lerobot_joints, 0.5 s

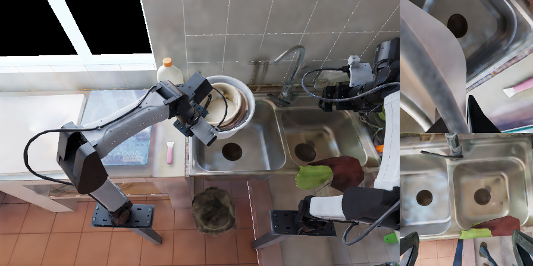R joints -13 77 98 -84 -6 -12, 276 -354 489, 48 0 -88, 1 -100 1, 98. L joints -44 92 83 -60 0 89, 266 58 360, 27 -24 -93, -69 63 -36, 9. Camera -157 31 1011, 52 2 -85, 4 -100 -1
{"right_j1.pos": -12.7, "right_j2.pos": 76.8, "right_j3.pos": 98.4, "right_j4.pos": -83.7, "right_j5.pos": -5.9, "right_j6.pos": -11.6, "right_grip.pos": 100, "left_j1.pos": -43.6, "left_j2.pos": 91.7, "left_j3.pos": 83.0, "left_j4.pos": -60.1, "left_j5.pos": -0.2, "left_j6.pos": 89.0, "left_grip.pos": 9}

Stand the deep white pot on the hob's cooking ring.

{"right_j1.pos": -12.7, "right_j2.pos": 76.8, "right_j3.pos": 98.4, "right_j4.pos": -83.7, "right_j5.pos": -5.9, "right_j6.pos": -11.6, "right_grip.pos": 100, "left_j1.pos": -27.5, "left_j2.pos": 71.9, "left_j3.pos": 66.1, "left_j4.pos": -62.1, "left_j5.pos": -1.1, "left_j6.pos": 88.5, "left_grip.pos": 0}
